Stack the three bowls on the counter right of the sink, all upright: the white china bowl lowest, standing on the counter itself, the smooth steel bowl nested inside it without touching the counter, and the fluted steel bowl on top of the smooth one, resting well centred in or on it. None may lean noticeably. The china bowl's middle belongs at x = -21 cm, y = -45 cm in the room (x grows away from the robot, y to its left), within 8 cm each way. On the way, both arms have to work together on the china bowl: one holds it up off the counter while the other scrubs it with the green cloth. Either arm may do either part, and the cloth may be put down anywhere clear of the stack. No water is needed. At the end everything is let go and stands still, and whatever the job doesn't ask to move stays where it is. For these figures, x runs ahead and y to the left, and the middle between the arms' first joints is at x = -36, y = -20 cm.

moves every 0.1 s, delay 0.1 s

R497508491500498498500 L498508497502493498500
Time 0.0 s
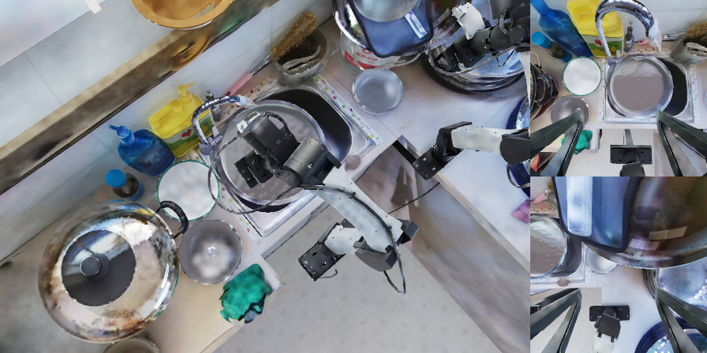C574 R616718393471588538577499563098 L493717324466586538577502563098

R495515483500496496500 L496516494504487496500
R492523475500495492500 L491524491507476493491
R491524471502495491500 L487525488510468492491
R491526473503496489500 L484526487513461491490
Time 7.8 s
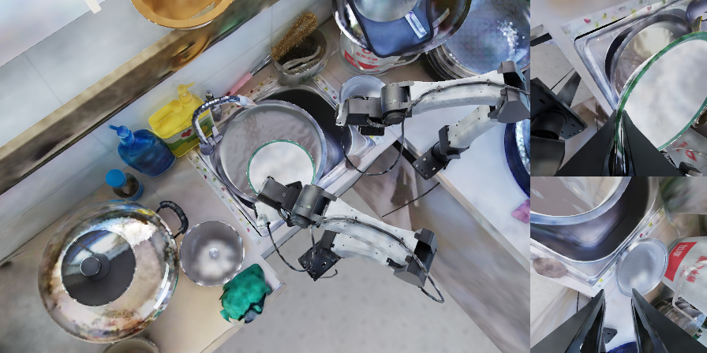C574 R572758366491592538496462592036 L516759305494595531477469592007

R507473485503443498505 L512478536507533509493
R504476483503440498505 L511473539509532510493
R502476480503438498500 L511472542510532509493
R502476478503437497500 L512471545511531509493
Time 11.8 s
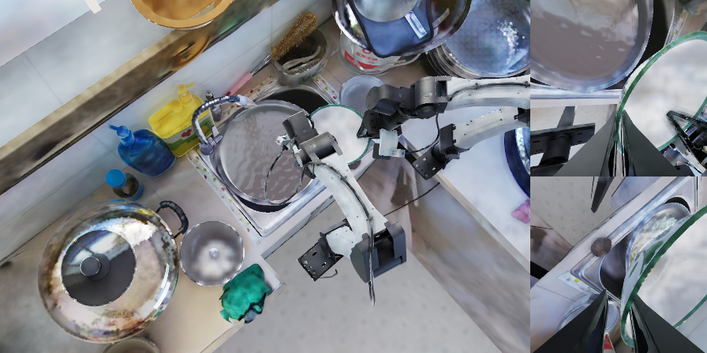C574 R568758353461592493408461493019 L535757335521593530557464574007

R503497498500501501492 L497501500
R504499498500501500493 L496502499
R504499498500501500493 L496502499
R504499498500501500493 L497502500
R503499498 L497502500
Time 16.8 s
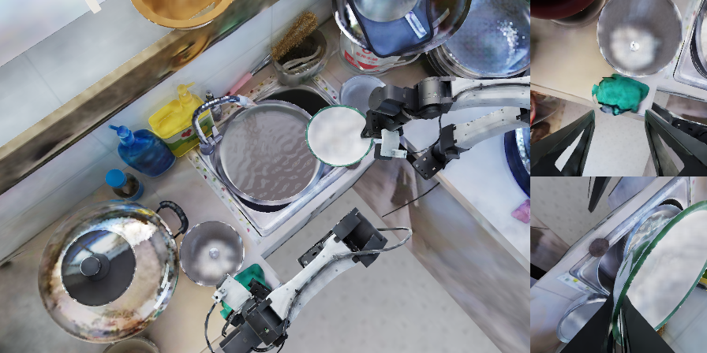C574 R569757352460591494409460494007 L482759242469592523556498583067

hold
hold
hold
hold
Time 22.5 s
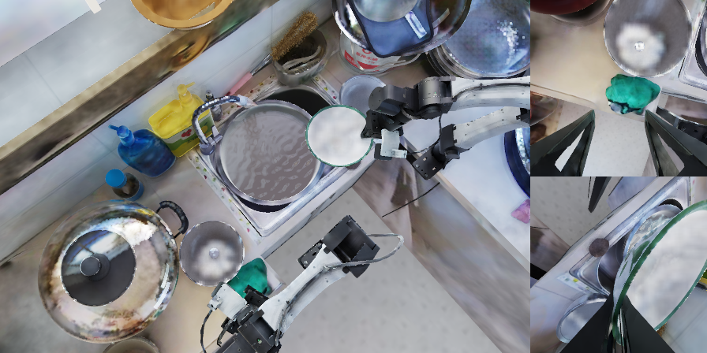C574 R569757352460591494409460494007 L480762238469592525555496583067

L517548519503499496500
L517560522503498496500
L516559521504498495500
L515555520505498493500
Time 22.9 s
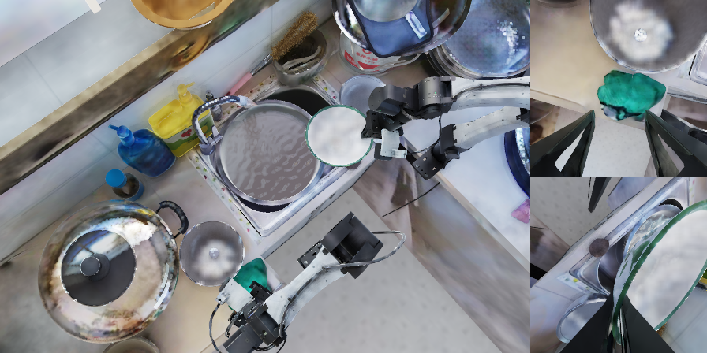C574 R569757352460591494409460494007 L483775241469592524555496584067

L510548517504499494500
L509548516505499494500
L510544516505499494500
L510539516505500494500
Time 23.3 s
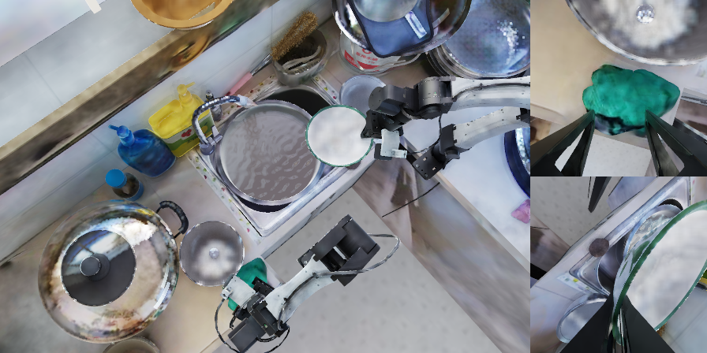C574 R569757352460591494409460494007 L484787243469592524554497584067

L503522509502500497500
L497511502499500499500
L500512503
L502513503500500497500
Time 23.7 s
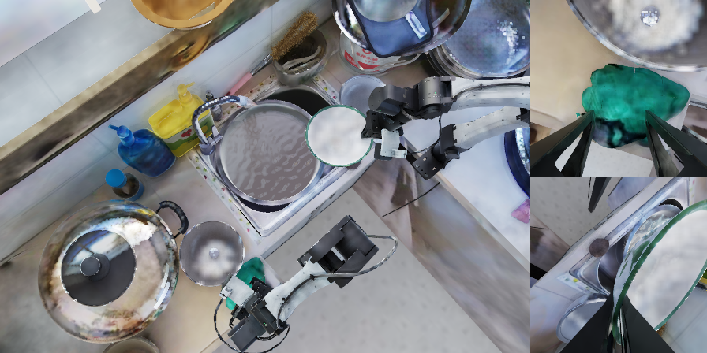C574 R569757352460591494409460494007 L482788243465591523553498585067

L503513503500500496460
L503513503500501496460
L505514503500500495460
L508517505501500494463
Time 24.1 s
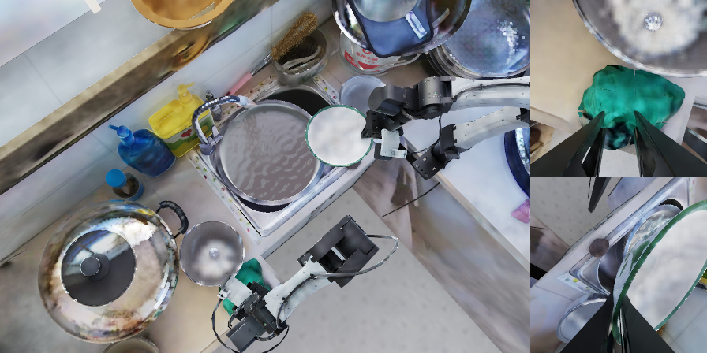C574 R569757352460591494409460494007 L480787242463590522553501585037

L508515505501500494464
L508513506502500495464
L508513506502500495490
L508513506502500495490
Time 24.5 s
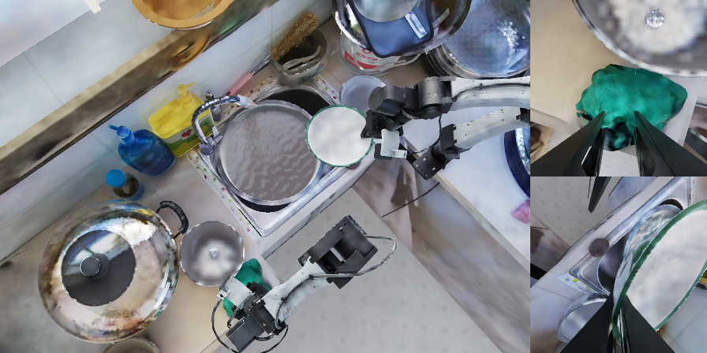C574 R569757352460591494409460494007 L480788242464591522553501585037

L508513506502500495490
L508513506502500495490
L508513506502500495490
L508513506502500495490
L508513506502500495490
L508512506502501496490
L508513506502500496490
L508513506502500495490
L508513506502500495490
L508513506502500495490
L508513506502500495490
L508512506502501496490
L508512506502501496490
L500497500499500499490
L493482493496500502490
L493475493496500502490
L493468491496500503490
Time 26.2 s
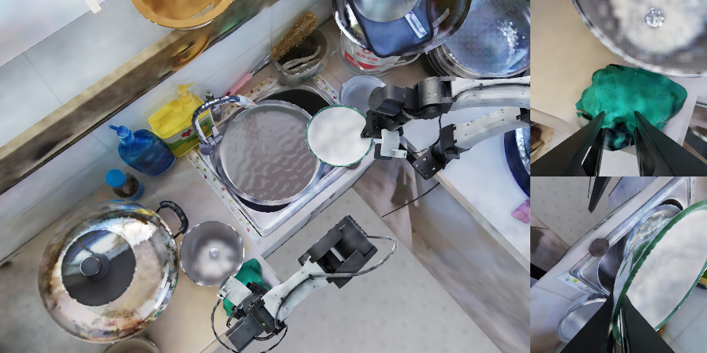C574 R569757352460591494409460494007 L481787242467592521553500585037

L492462492497500505490
L490457492497500507490
L493453494497500507490
L497451496498500506490
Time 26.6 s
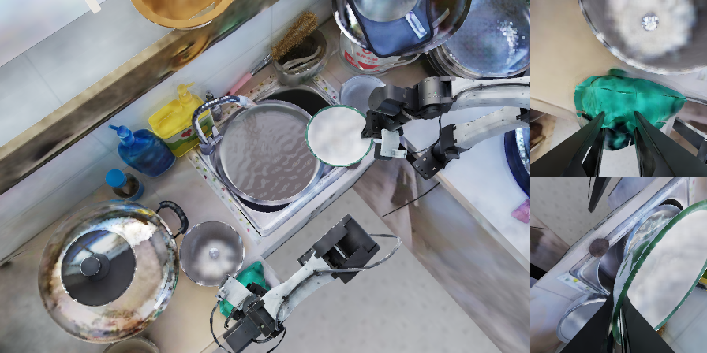C574 R569757352460591494409460494007 L482781241469593521553499585037

L500461499500500504490
L500472501501501503490
L498481500501501504490
L495483497500500505490
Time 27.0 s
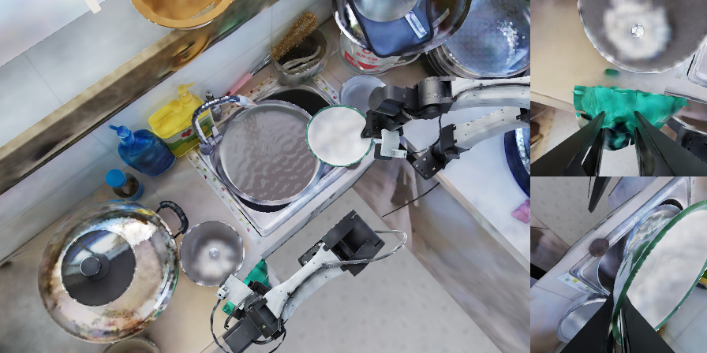C574 R569757352460591494409460494007 L484775243473593524554494584037

L493483495499500506490
L493483495499500506490
L493484495499500506490
L493484495499500506490
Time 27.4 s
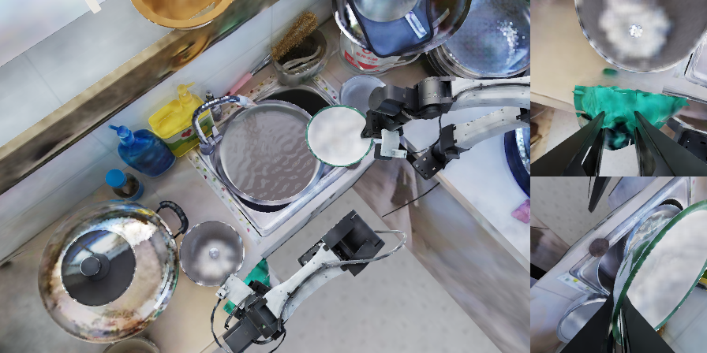C574 R569757352460591494409460494007 L484774243473593524554494584037

L494486497499500506490
L496490500500500505490
L497493501500500503490
L498496501
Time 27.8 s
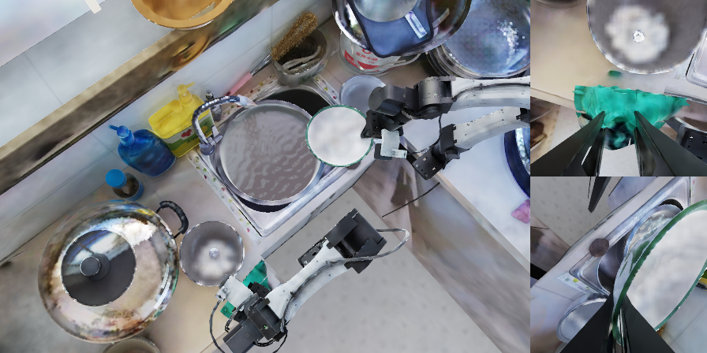C574 R569757352460591494409460494007 L483771242469592522554498584037

hold
hold
hold
hold
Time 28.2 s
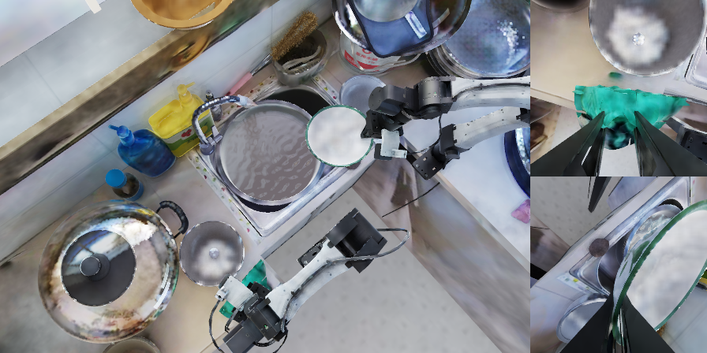C574 R569757352460591494409460494007 L483770242468592523554498584037

hold
L501492502
L502483503
L504467512501501501490
L504456519
L503455536502502502490
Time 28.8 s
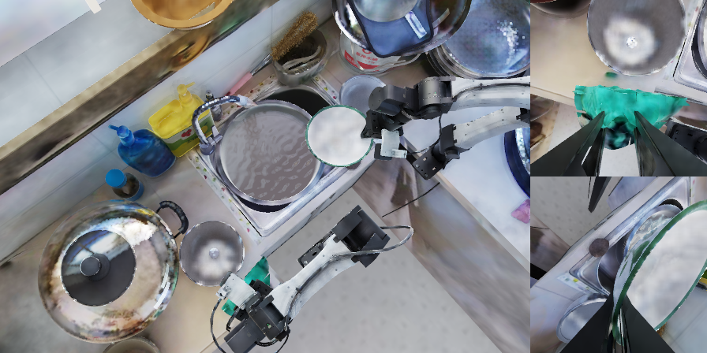C574 R569757352460591494409460494007 L485763245470592524554496584037

L500459550504503502490
L501465560506503501490
L502468563507502500490
L504470564508501498490
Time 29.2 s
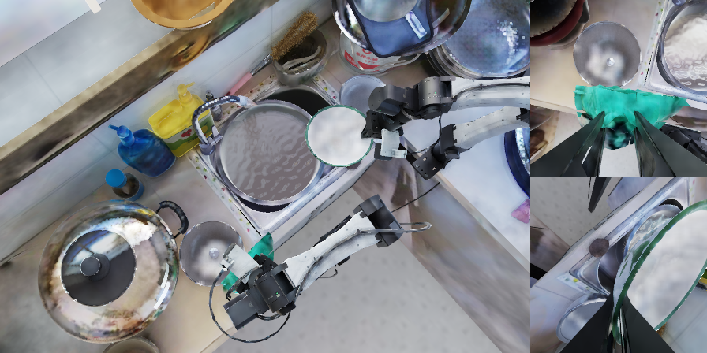C574 R569757352460591494409460494007 L487747265470591530561495579037

L506470565508499497490
L511473564508499495490
L517474563507498493490
L524478561505498490490
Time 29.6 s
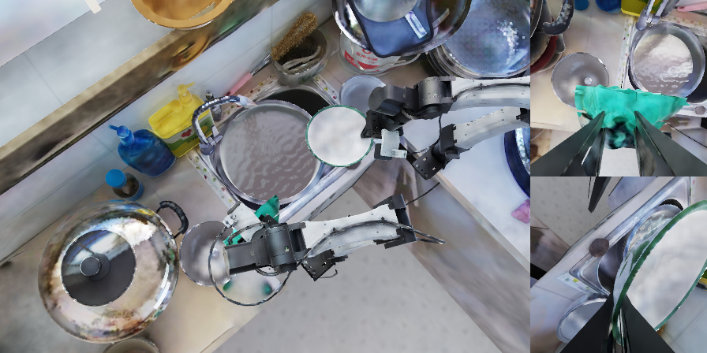C574 R569757352460591494409460494007 L490738285473589537567490574037

L529480559504497488490
L532486554500496485490
L534491552498496483490
L537494550495496482490
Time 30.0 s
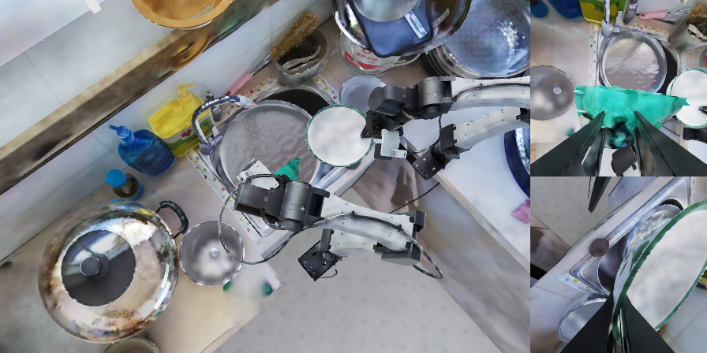C574 R569757352460591494409460494007 L502730307486589543571479567037

L539497549493495481490
L543497548492495482490
L546496548492495482490
L548496549492495483490
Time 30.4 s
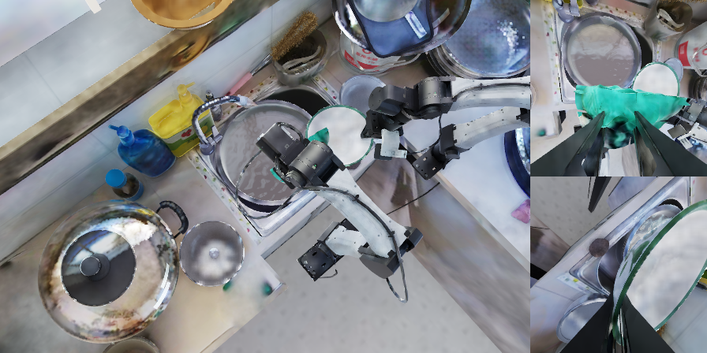C574 R569757352460591494409460494007 L522725328508591540571467562037

L549497550492495483490
L548504549492496483490
L547511549492497483490
L533534533493496487490
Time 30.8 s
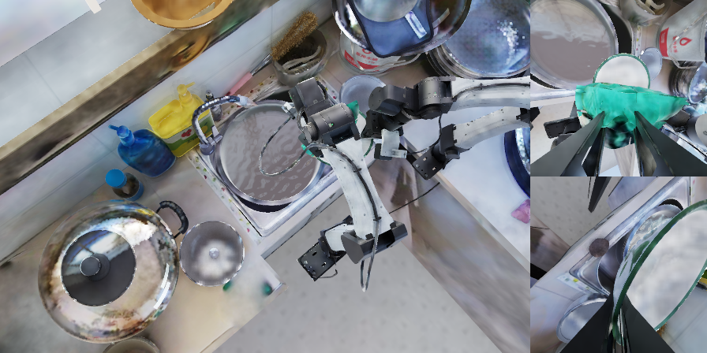C574 R569757352460591494409460494007 L537724341522591534568460561037

L520554518494496491490
L509567502492496494490
L504565497493497497490
L503546486495499498490
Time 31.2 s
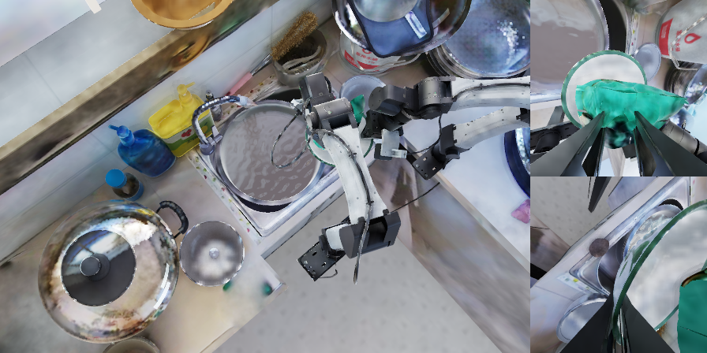C574 R569757352460591494409460494007 L543739349530590533563456564037

L505531473495499499490
L512520477
L518517486
L519524502496500500490
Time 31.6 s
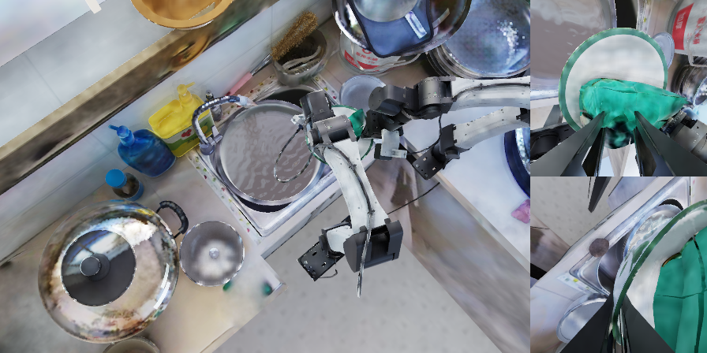C574 R569757352460591494409460494007 L546747343530590532562455564037

L518532511492499500490
L511523527495499500490
L503516535497498501490
L491512534498498501490
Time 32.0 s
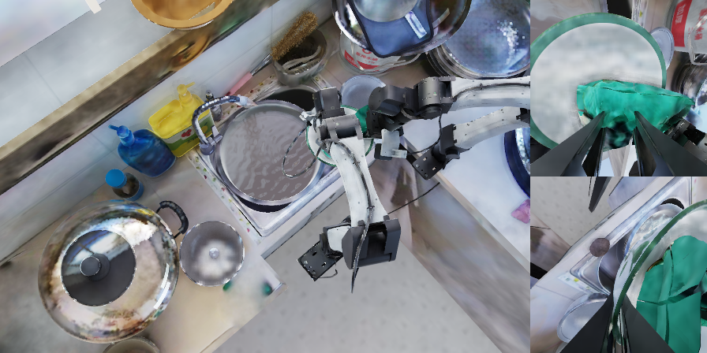C574 R570757352461592494408461494007 L551751348531590532563456564037

R496496499 L483510531
R496496498 L479513511
R496496498 L475515496
R498497498 L476515484499498502490
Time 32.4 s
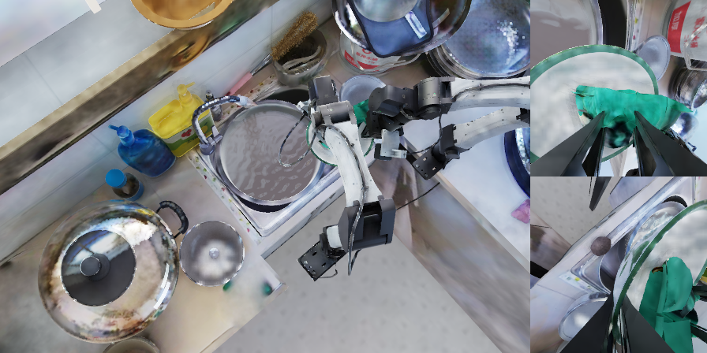C574 R570758353461592495408461494007 L549752355533589532563454563037

R498497498 L480518473498498503490
R499497499 L492516478499500505490
R499497502 L501515486499500506490
R499497505 L501516493497499506490
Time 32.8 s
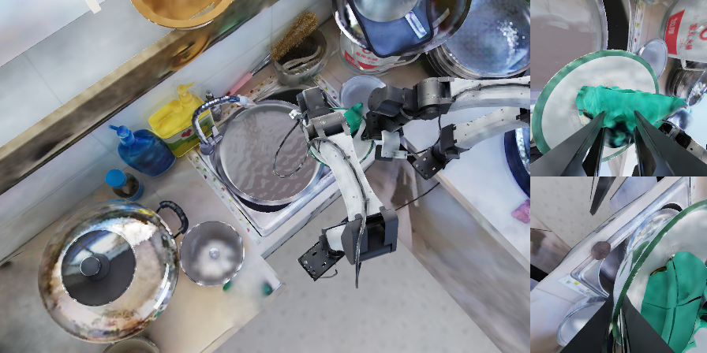C574 R569758351461592491408460493007 L546751350534587536561450562037

R499497505 L498517494495499505490
R499497504 L496517495495498504490
R499497503 L496517496495499503490
R499497503 L496516495495499503490
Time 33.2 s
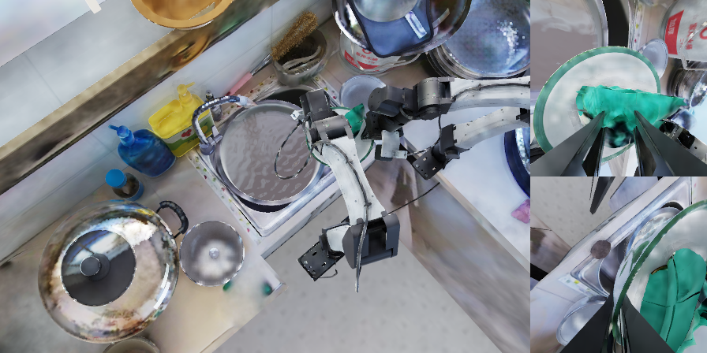C574 R569758351461592492408461493007 L546751350532587537562451561037

R499497502 L497516495495499503490
R499497501 L497515495495499503490
R499497501 L495513496495498503490
R498497501 L494511496496498503490
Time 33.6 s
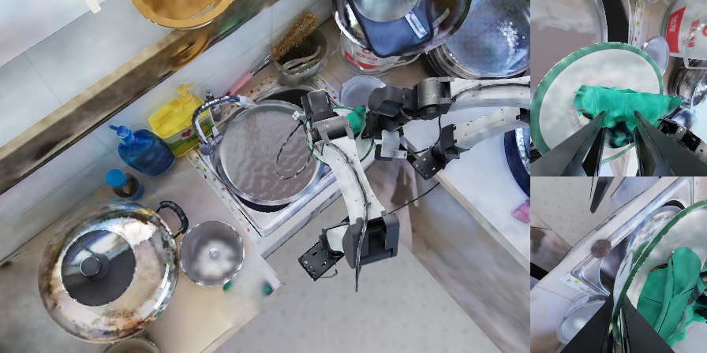C574 R570758352461592493408461493007 L547752350533587537563451561037

R498497500 L494510496496498503490
R498497500 L494508496496498503490
R498497500 L494507497497498503490
R498497500 L494506498497498503490
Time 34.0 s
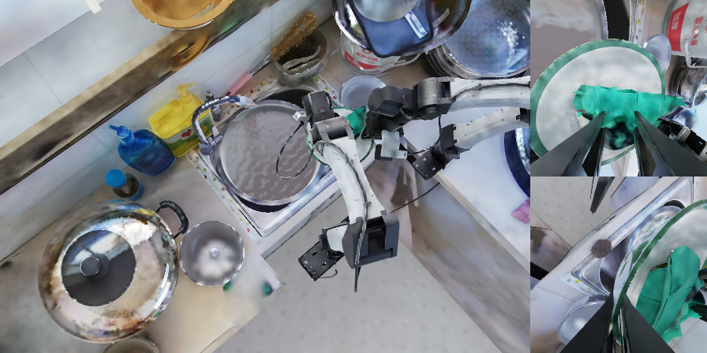C574 R570758351461592493408461493007 L547753350533587536563451561037

R498497500 L494506498497498503490
R498497500 L494504499498498503490
R498497500 L493504499498498503490
R499498500 L493504499498499503490
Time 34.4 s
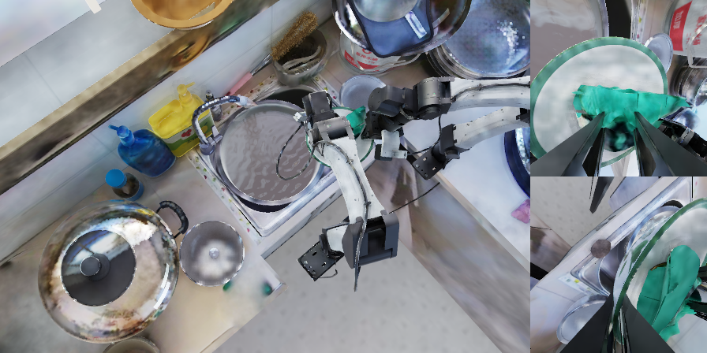C574 R569757352461592493408460493007 L548754349533588535563452561036

L493504499498499503490
L493503499499499503490
L493503500499498503490
L493503499498498503490
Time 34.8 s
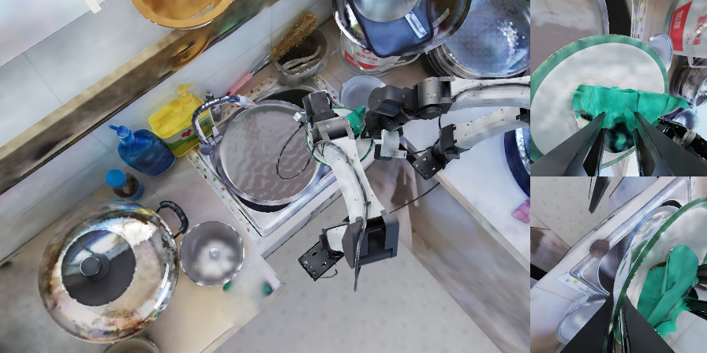C574 R569757352460592493409460493007 L548754349533588535563452561036

L493503499498498503490
L493503500499499503490
L493503500499499503490
L493503499498499503490
L493503499498498503490
L493503500499498503490
L493503500499498503490
L499503490499499503490
L506503480499499503490
L510498496500499503490
R499500503 L512494516
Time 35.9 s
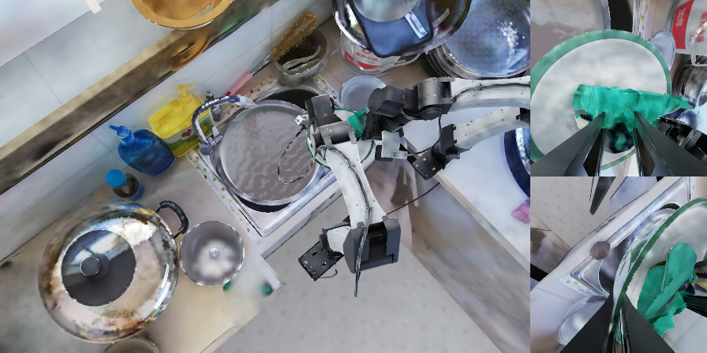C574 R569757350461592491408460493007 L548754346529589536564454562036

R499500504 L509494531
R498499503 L506492539502499498490
R498499499 L497490536504500497490
R498499495498498501494 L488488534505500498490
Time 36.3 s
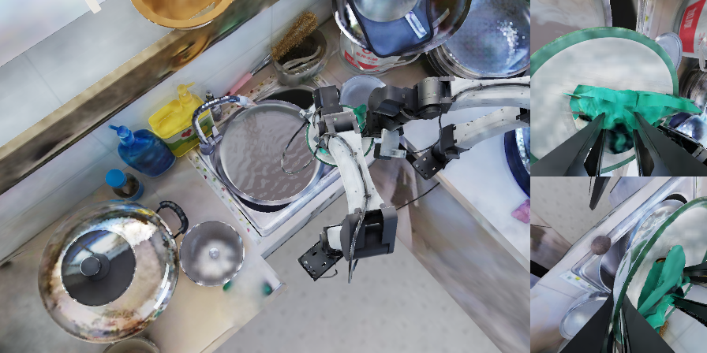C574 R570757353461592497408461495007 L549756352528591531564459565035

R498499491497496501494 L484491516505501497490
R499499488496494501494 L479495501504501498490
R500500487495494500494 L478496487504502500490
R501500489496494500494 L478498478504502503490
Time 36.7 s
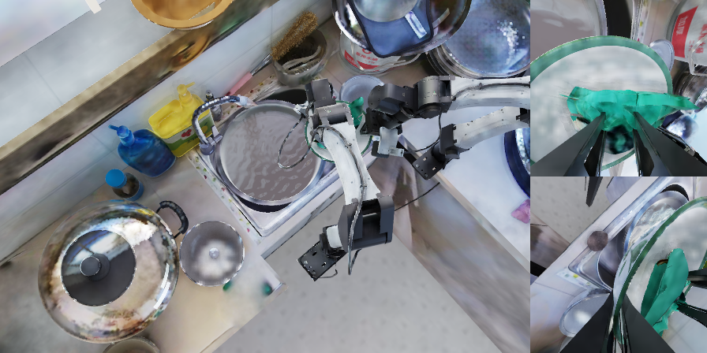C574 R569757355460592498409460497007 L548755355533589532560454565035

R503501491497495499494 L485500473503502505490
R503501496499497499494 L491502472502501506490
R504502500 L500503479500500507490
R504502503501502498494 L507503487500499506490
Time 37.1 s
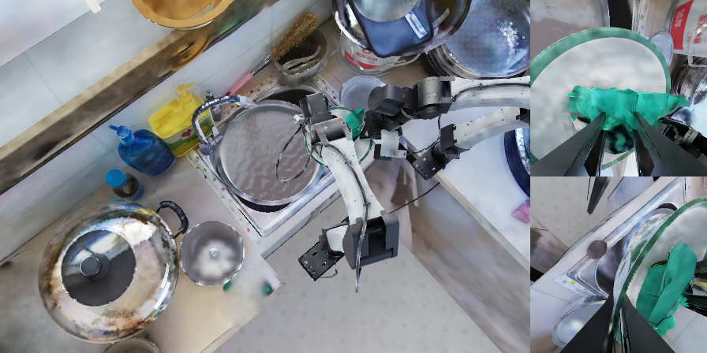C574 R568757350459591490410458491007 L548754346534587535562451561035

R504502506502503498494 L510499507500498504490
R503502507503504498494 L513494523
R501501508503504499494 L508492534
R500500506502503500494 L505489541503499498490
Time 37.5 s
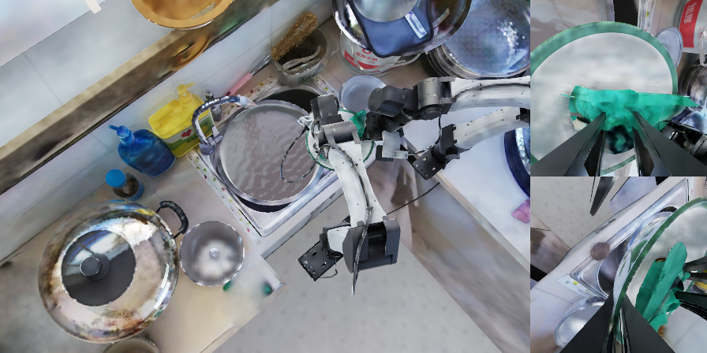C574 R569757351461592493408461492007 L550756348528591531564458564035

L496487538505499498490
R499499496 L489487534506500498490
R499499493498497501494 L484490517505501498490
R498499491497495501494 L479494501504501498490
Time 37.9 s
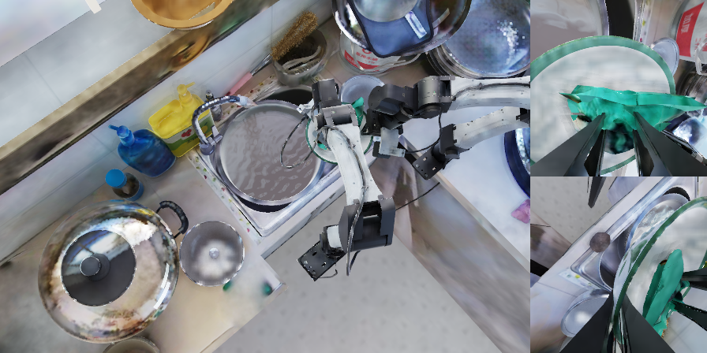C574 R570757355461592498408461497007 L549756356530590531562457566035

R499499490496495501494 L478495488504502500490
R500500491497495500494 L477497479504502503490
R501500493498496500494 L485500473503501505490
R502501497 L491502471502501506490
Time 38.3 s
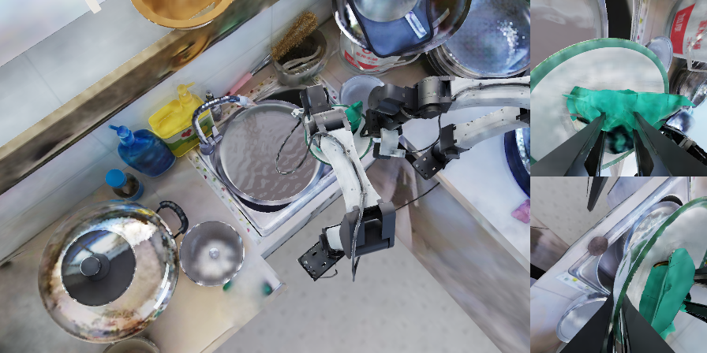C574 R569757352460591494409459494007 L547754351535588533560452563035

R502501501 L500502479501500506490
R503501505502503499494 L507502487500499505490
R502501508503504499494 L511498507500498504490
R502501508503504499494 L513493523501498502490
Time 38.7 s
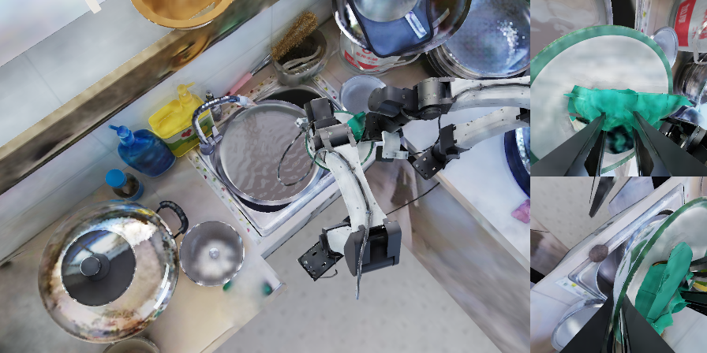C574 R569757349460591489409459491007 L548755345531589534564454562034

R501501508503504499494 L509492534
R500500505501503500494 L505489541503498498490
L497487538504499497490
R499500496 L490488534504500496490
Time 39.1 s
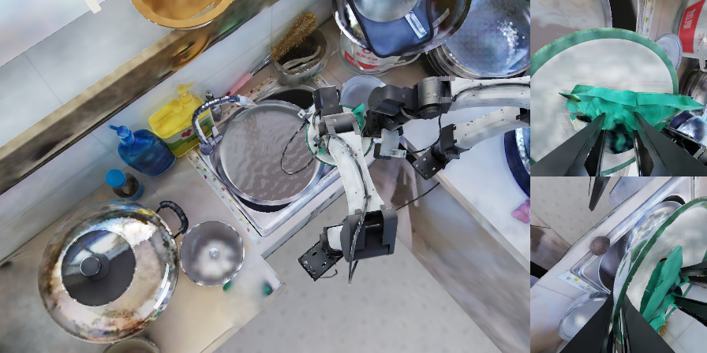C574 R569757353461592496408461495007 L549756352527591531564459565034

R499499492498496501494 L485491516504501497490
R499499489497494501494 L480494500504501497490
R499499489497494501494 L478495487504501500490
R501500490497495500494 L478497478504502503490
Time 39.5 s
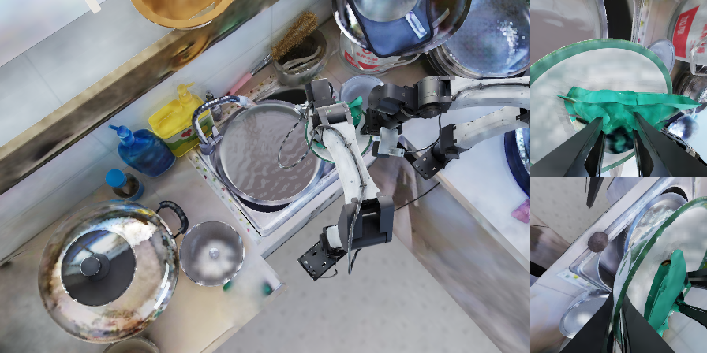C574 R568757354459591497409459496007 L548755354534589532560454565034

R503501493498496499494 L486499473503502505490
R504502498 L492500472503501506490
R505502502 L500499480502500507490
R505502506502503498494 L507498488502499506490
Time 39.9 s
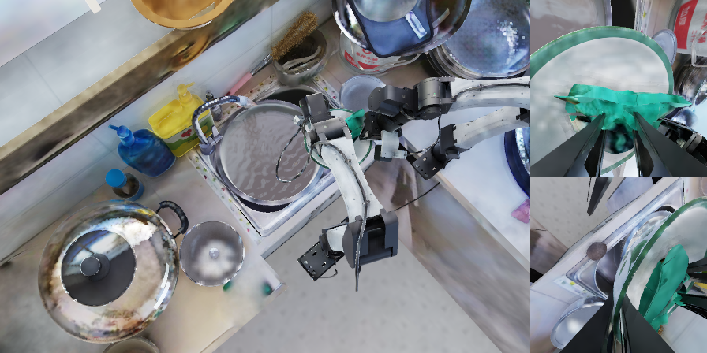C574 R568756350459590490410458492007 L548755347535588533561452563034

R504503509503504497494 L508490509502499505490
R503504510503504498494 L508482525502498502490
R500503509503504499494 L502477533502498500490
R499503505502503499494 L498474534503498499490
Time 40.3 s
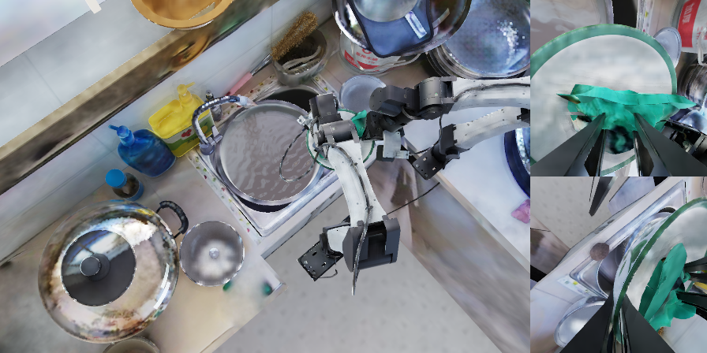C574 R569756351460591492409459492007 L549755348529590532564457563034

R499502498 L495456520505499498490
R499502496 L493439507506500498490
R499502496 L493422501510502498490
R499502496 L495415501513504496490
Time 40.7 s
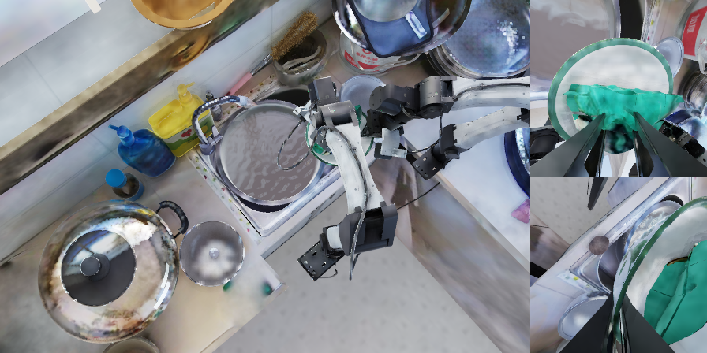C574 R569756353460591496409460494007 L545747348524594525562465570034

R499502496 L502428500513506494490
R499502496 L506444501513506493490
R499502497 L511462504512507493490
R499502497 L514471508512506492490
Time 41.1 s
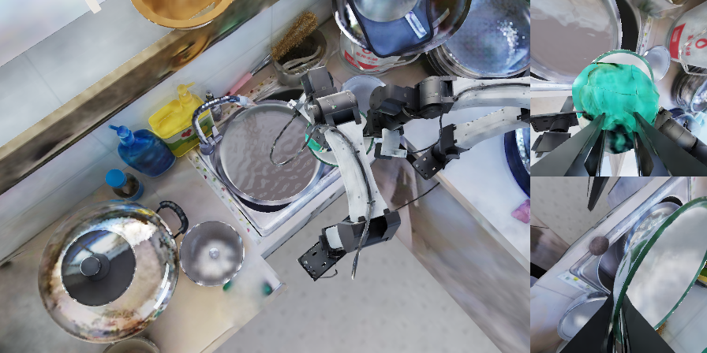C574 R569756352460591494409459494007 L540731344521594526562467571034

R500502498 L515476510512506492490
R500502499 L515476510511506492490
R500502499 L515476510511505492490
R500502499 L515476510511505492490
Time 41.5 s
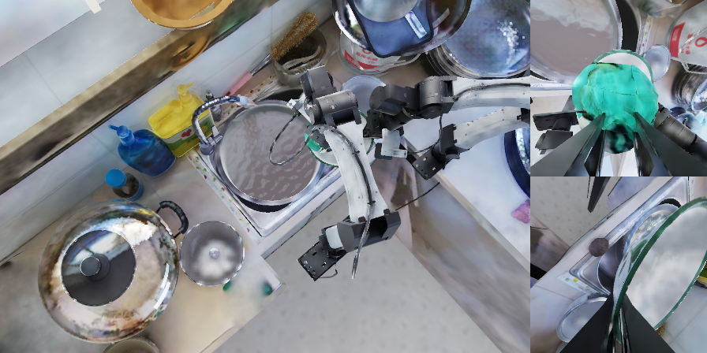C574 R569756352460591494409459494007 L540730345521594526563466570034

R500502500 L516479508510505492490
L515485505508504492490
L513489503506503493490
L510492502504502494490
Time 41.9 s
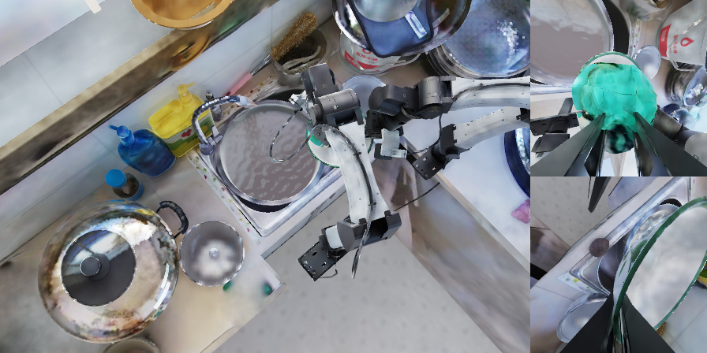C574 R569757352460591494409460494007 L542726346526592531564460566034

L507493501504501496490
L504495501503501498490
L502497500
hold
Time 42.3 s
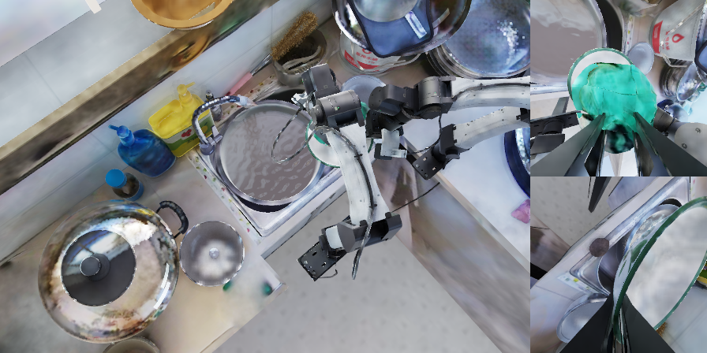C574 R569757352460591494409460494007 L544725347529590533563456564034

hold
hold
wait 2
L492504492499499503490
L484507484498499506490
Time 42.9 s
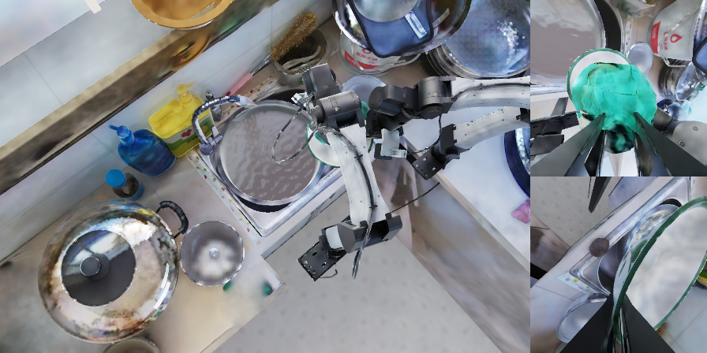C574 R569757352460592494409460494007 L544725347529589534563455563034

R507497500500506502494 L466514475497498513490
R514493500500512504494 L452522470495498519490
R524494500501523504494 L441526468493498523490
R534498503501532502494 L436526468493499526490
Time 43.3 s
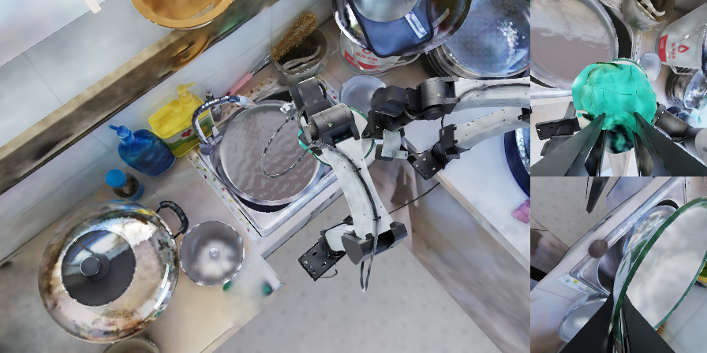C574 R570753350455589495411455499007 L530726339514592537565463566034

R540508507501540499494 L435527467492500526490
R539513511501545498494 L436527466491500525490
R532511515503549498494 L437529466489500523490
R525508517504551499494 L438530467488501520490
